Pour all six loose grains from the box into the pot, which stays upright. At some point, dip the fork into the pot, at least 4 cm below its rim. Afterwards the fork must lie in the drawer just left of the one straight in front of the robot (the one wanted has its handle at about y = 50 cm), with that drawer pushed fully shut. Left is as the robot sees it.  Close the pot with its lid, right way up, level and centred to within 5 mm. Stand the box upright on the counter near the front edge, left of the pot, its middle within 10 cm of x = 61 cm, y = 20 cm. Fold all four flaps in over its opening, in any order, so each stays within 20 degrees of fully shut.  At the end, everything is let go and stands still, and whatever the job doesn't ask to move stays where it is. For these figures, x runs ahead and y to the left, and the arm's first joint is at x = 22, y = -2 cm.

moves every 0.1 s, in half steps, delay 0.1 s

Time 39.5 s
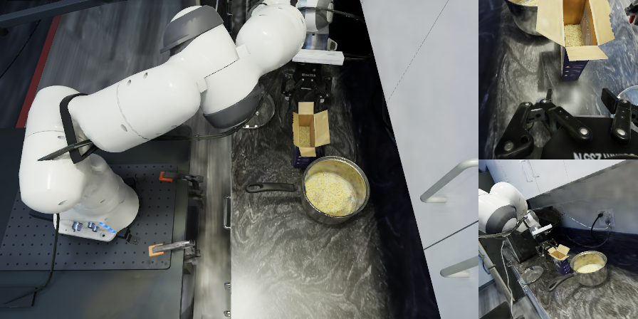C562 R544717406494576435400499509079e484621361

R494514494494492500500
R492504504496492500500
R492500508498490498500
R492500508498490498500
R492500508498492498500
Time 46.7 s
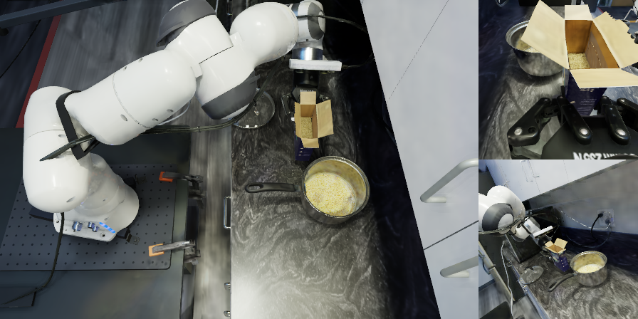C562 R543713388497552414400501504040e482619365

R485466515531450480490
R481452511537440472490
R474444503540432468490
R468444498540430466490
R460446494538428466490
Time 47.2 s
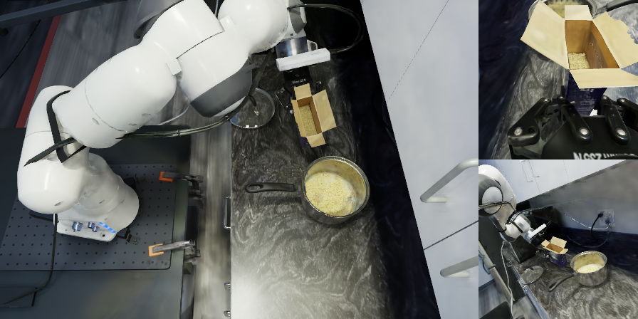C562 R544711398526570433404516479040e477601354

R456448496538428466490
R454448500538428466490
R462446494538436462490
R469442486540444460490
R494436466544466456490
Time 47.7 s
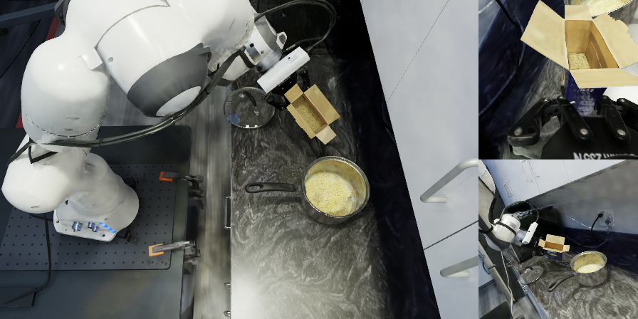C562 R542704402565573478428550452040e460579338

R513430449548484454490
R546420422555510451490
R571416403561530449490
R585414394565546451490
R593416393566554453490
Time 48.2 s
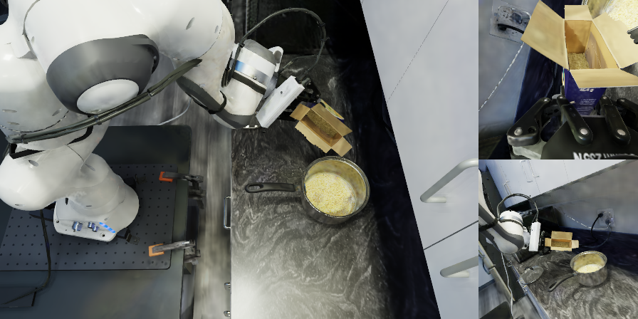C562 R554692386584554494446582482040e449571333

R585424410564556457490
R576430430562552463490
R560438453558548469490
R550448464555544475490
R540456466555544477490
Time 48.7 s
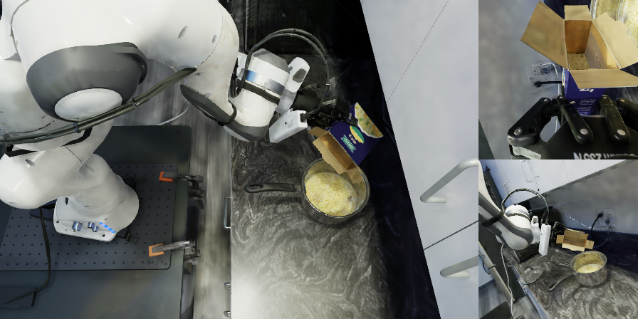C562 R567681370589541480466589529040e447570330

R534462466555542477490
R524468461553542475490
R518472457552540471490
R508476456550538466490
R502478456548538462490
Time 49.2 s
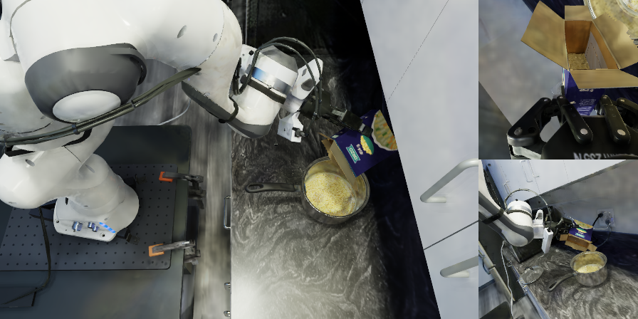C562 R572675361588536468493576565040e447570330

R490482457544536460490
R478488459540534456490
R468494462536532454490
R460496466532530452490
R463498478524522457490
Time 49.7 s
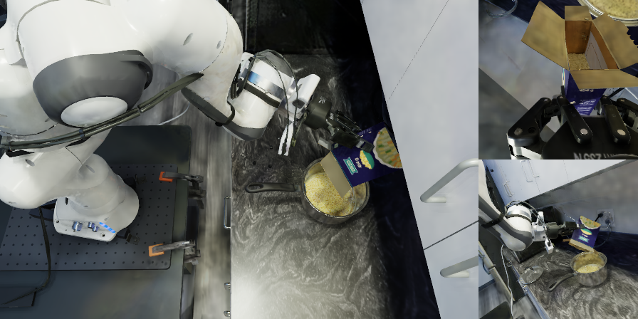C562 R570672350585522452533548581040e450572329

R469498486520518463490
R478496497511508477490
R488494503505502486490
R494494508500500492490
R496490510498498494490
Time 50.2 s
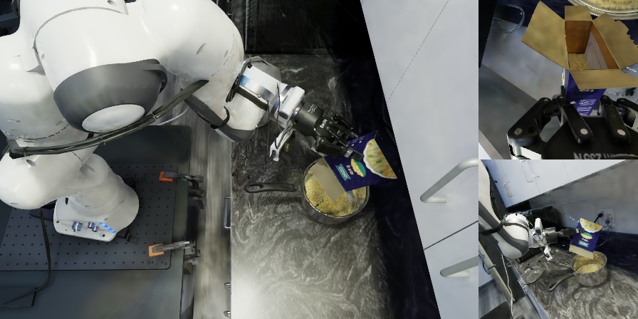C562 R567673346583515446546535581040e452573329

R495492512496498496490
R495494512496496496490
R495496512
R496498510
R498498506
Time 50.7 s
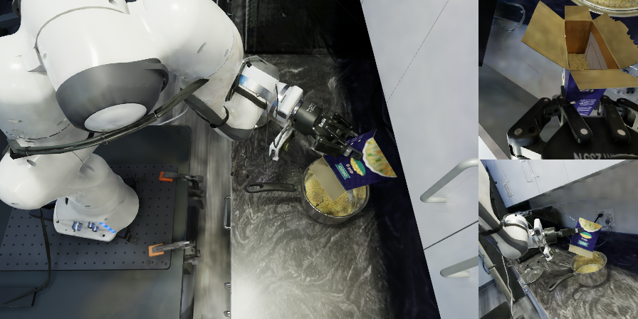C562 R566672347583513446547535581040e453573329

R500498504
hold
hold
hold
hold
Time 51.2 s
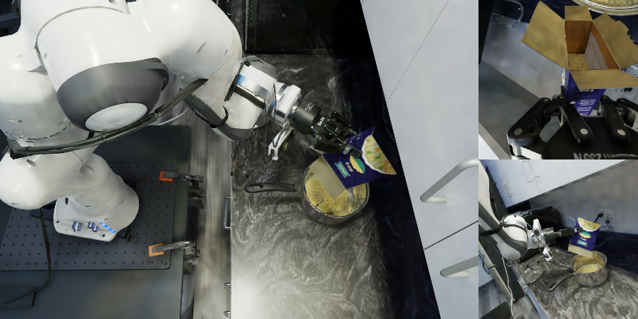C562 R566672348584512448546535582040e453573329

hold
hold
hold
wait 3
R493502512493502516490
R487506523487502529490
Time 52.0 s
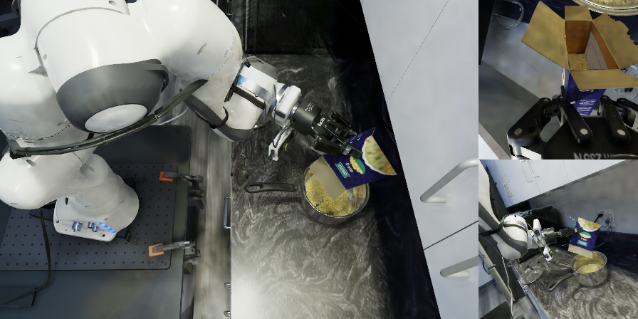C562 R566672348584512447546536581040e452573329

R474510541475506553490
R467508554468506571490
R463500568462506582490
R462496578460506588490
R460500582459504590490
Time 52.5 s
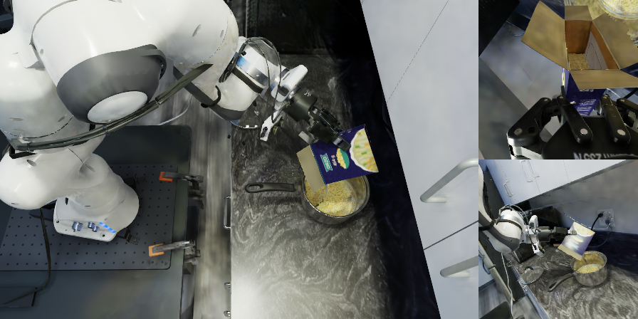C562 R559676355574531440532562571040e451573332

R458506584459504594490
R452518578455500596490
R446534575453498600490
R436554571451490604490
R431566565451484606490
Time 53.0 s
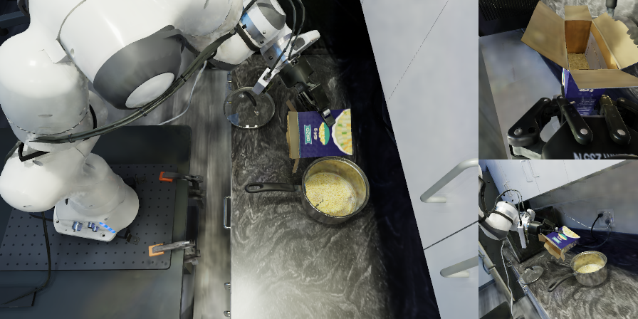C562 R549676368552546428490587548040e456575338

R419578556449474606490
R412582548449466604490
R402588539449456600490
R394588531451450596490
R389590522451444594490
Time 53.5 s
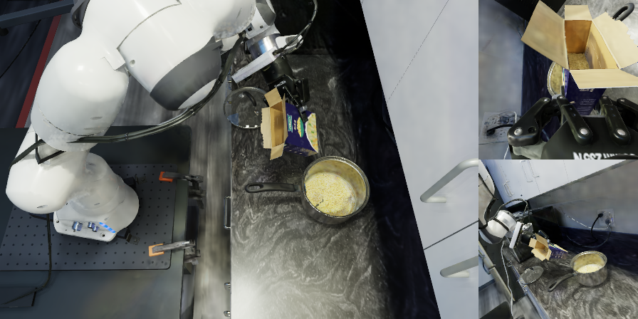C562 R533690377539548422432573511040e466585344

R381590512453440592490
R383586508456438586490
R388582506458440582490
R406570507466448570490
R423560510473456559490
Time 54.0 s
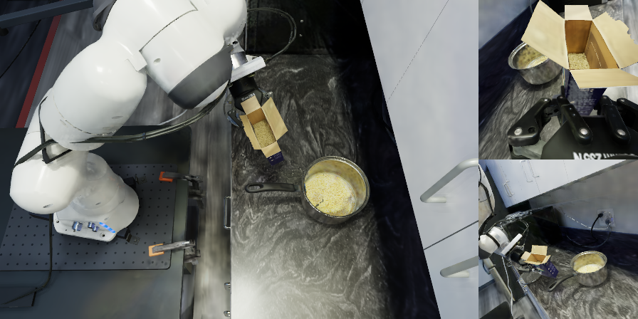C562 R512706379543548423410525465040e470590348

R449562509482468541490
R470568508489478529490
R486570507493486518490
R494568506495494512490
R498554506498496508490
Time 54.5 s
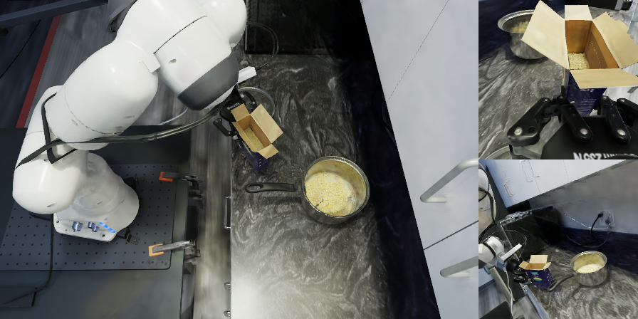C562 R504717380545550426414502449040e473594351

R500540510
R503524512
R503514512
R503510512
R501508512
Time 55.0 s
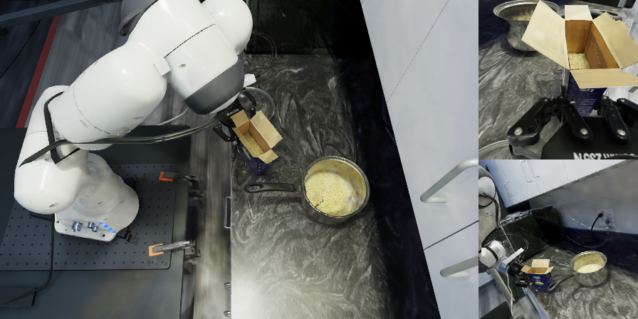C562 R503722379545550426415500447040e476598352

R501508512
R501508510
R502506508
R500504506
hold
R496500500
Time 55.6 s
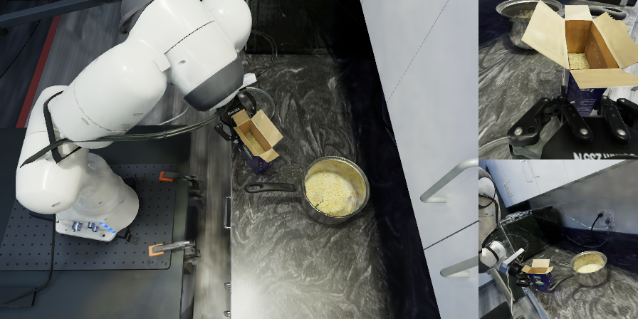C562 R504723381546550427415500447040e475598354

R494500498
R496500496
R496500496
R496500496
R496500496
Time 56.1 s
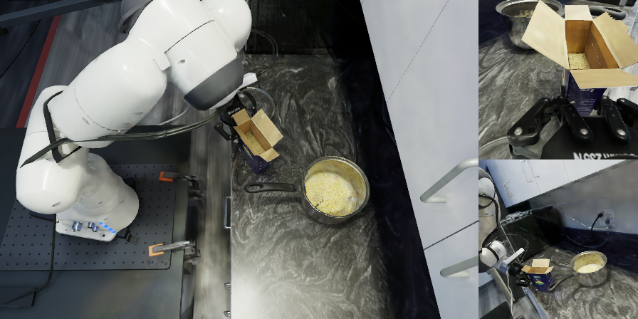C562 R504723381545550426415500447040e475598354

R496500496
R496500498
hold
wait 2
R498500498500500500521
R498500498500500500521
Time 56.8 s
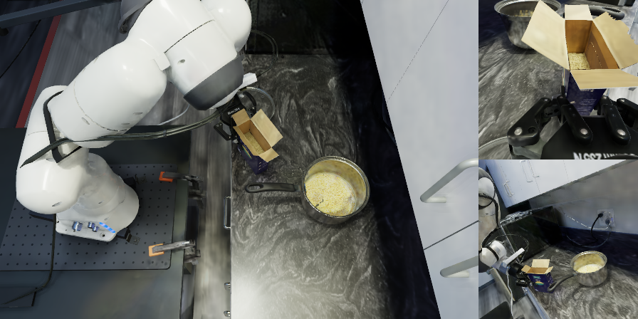C562 R504723381545550426415499448040e475598354

R498500498500500500521
R502500500500500500515
R502498500500500498507
hold
hold
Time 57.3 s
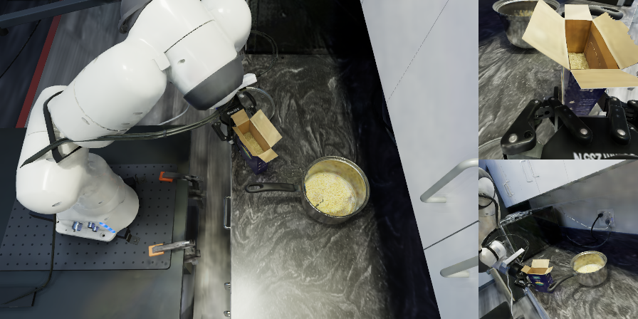C562 R503723381544550426414499448061e475598354

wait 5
R487500525508498502500
R471500551514496507500
R458494572531498518500
R450484582543498526500
R459472566551500531489
R470464545552500533489
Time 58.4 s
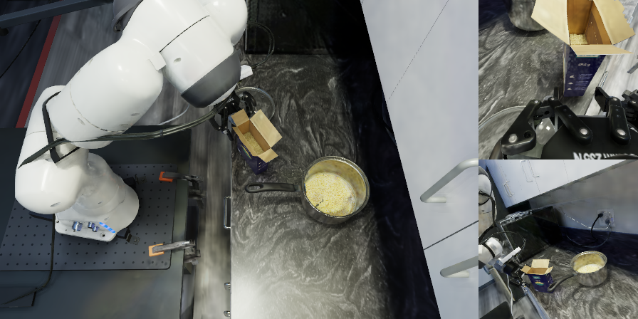C562 R496723394539568438415500447059e472593349

R481462523550500533479
R483462513548498532488
R486460505545498530477
R490458500541496526486
R494454496537496524475
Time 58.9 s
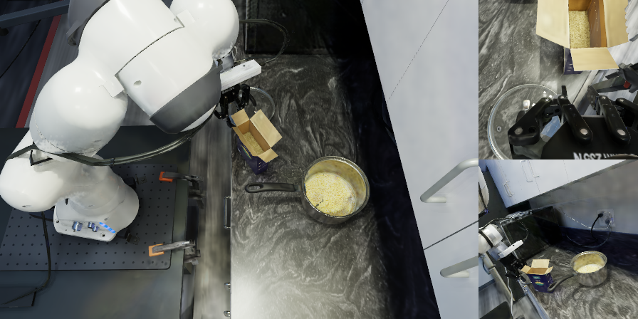C562 R494717398523590462414500448031e465583331

R498452494535496522483
R504444490531498520476
R509440486531498518485
R515430485529498515486
R517424483529498515494
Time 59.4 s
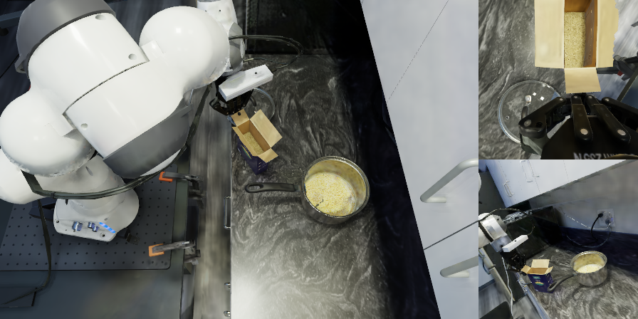C562 R494709395513597477415499448002e458580314

R521430477533498518500
R527436473537498520500
R530458467535498520500
R532474466531498516500
R527490473523498511500
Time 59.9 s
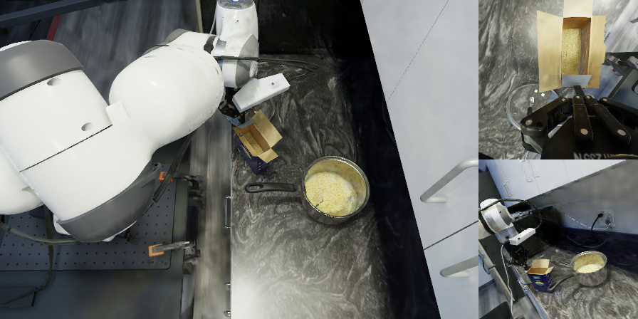C562 R498701387503600491415498448000e450582298

R523498479518498505500
R520500491512498503500
R520498499510498499500
R529478487508498496500
R539464472508498496500
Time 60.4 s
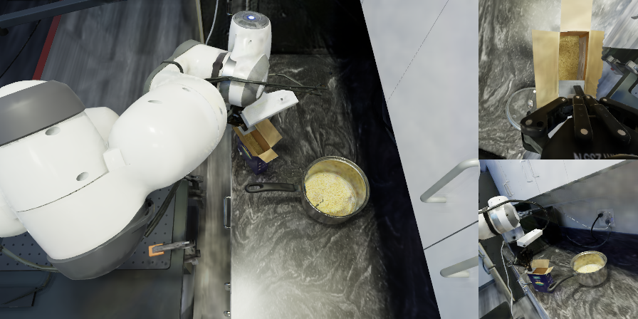C562 R500702383498600497415497448000e448587289

R559446439510498499500
R576430412514498501500
R587432392516498505500
R592438382520500507500
R588456388520500507500
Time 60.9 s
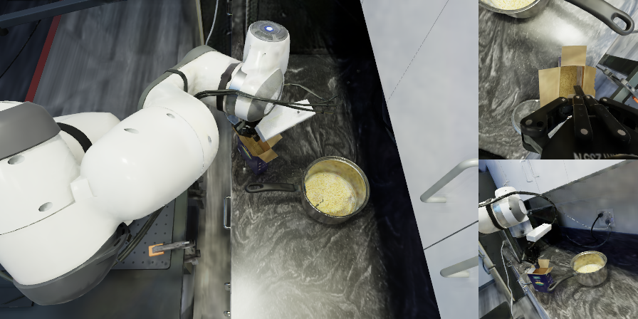C562 R509697370497600499415497447000e442588283

R579472398522500507500
R564500423518498507500
R551524444516498505500
R533542472516498507500
R526554491516498505500
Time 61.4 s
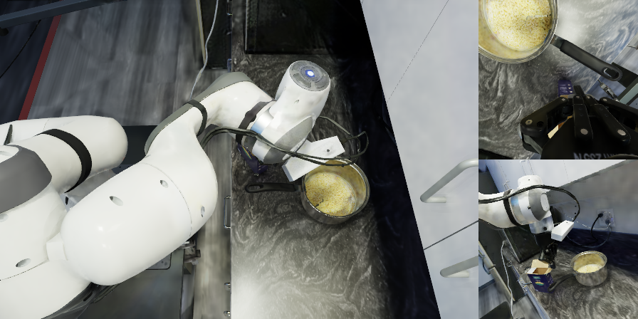C562 R518699352492599508415497448000e438595274

R521546513516498503500
R517536525516498501500
R512500533514498499500
R510472535510498497500
R506450536504498492500
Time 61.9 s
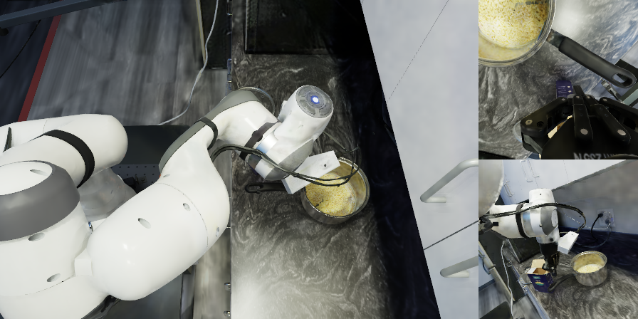C562 R517707355487598513415496447000e441598273

R498438542500500492500
R486442549493502490500
R476452549485504487500
R472474545479504485500
R476492541475502483500
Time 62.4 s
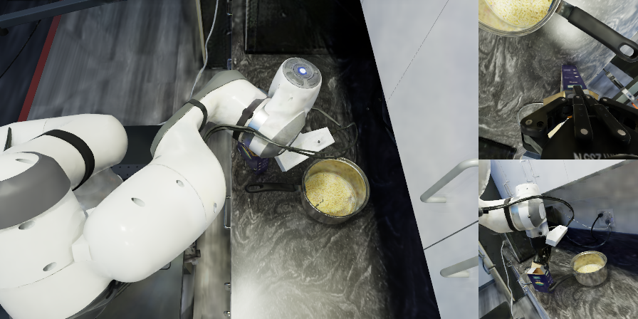C562 R512699366492599511416499446000e441595276

R488504531477502483500
R501506522483502485500
R514502509491504488500
R522498499495504490500
R526494495499504490500
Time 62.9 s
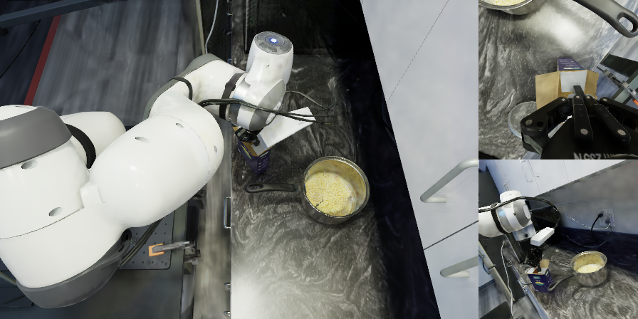C562 R507702371496600500416496446000e444588284

R526494495500504492500
R524492497502502492500
R524492497502502492500
R524492497502502492500
R520492497502502494500
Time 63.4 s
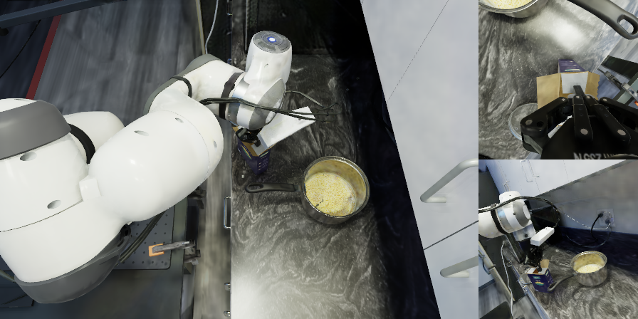C562 R508702371497600499416497446000e444587284

R516492497
R512494499
R508494500
R504496502
R502496502
